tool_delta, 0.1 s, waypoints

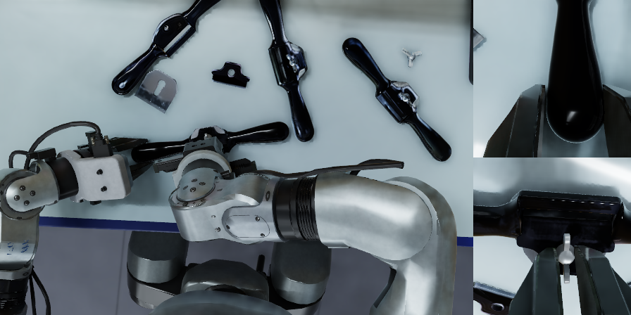R -29 670 -134, 0 98 18, -98 4 -22, 7. L -117 690 -153, 74 66 11, 15 -1 -99, 26. Camera 704, 1 97 -22, 100 -1 0

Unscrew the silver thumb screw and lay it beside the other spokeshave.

R501500501525501408493 L500501500499500501474
